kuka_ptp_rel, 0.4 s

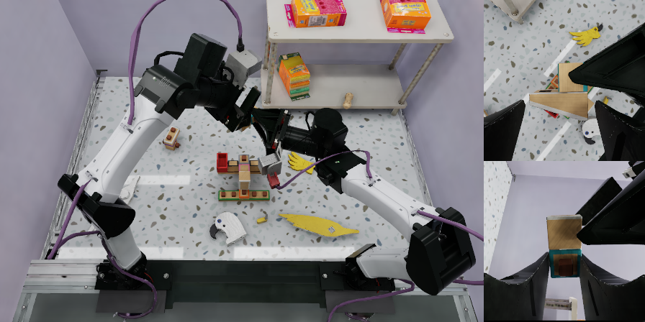R joints 32 74 50 21 -40 -93, 320 -16 316, 32 95 -5, -1 5 100, 31. L joints -38 100 122 -66 10 7, 317 24 339, 45 -59 -68, -77 -63 4, 80. Camera -170 15 961, 49 0 -87, 0 -100 1

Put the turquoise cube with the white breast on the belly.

R: PTP_REL {A1 0.00, A2 0.02, A3 -0.06, A4 0.08, A5 0.00, A6 0.00}
R: GRIP(0.0)
L: PTP_REL {A1 0.09, A2 0.05, A3 1.04, A4 -1.02, A5 0.02, A6 0.04}
L: GRIP(80.8)
